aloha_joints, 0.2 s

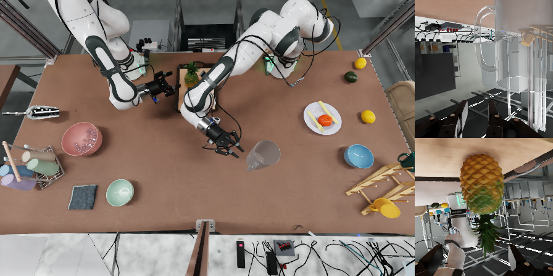R joints 21 10 1 -148 76 93 29, 213 -159 192, -55 82 -15, -83 -54 13, 89. L joints -50 57 -4 -71 88 81 55, 652 159 226, 68 74 0, -73 68 7, 32. Camera 824 28 930, -33 -2 -94, 0 100 -2
[-0.868, 0.990, -0.073, -1.232, 1.534, 1.418, 0.961, 0.36, 0.361, 0.172, 0.009, -2.582, 1.325, 1.620, 0.503, 0.99]

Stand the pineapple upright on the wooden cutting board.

[-0.868, 0.990, -0.073, -1.232, 1.534, 1.418, 0.961, 0.35, 0.354, 0.180, 0.006, -2.582, 1.323, 1.597, 0.495, 1.00]
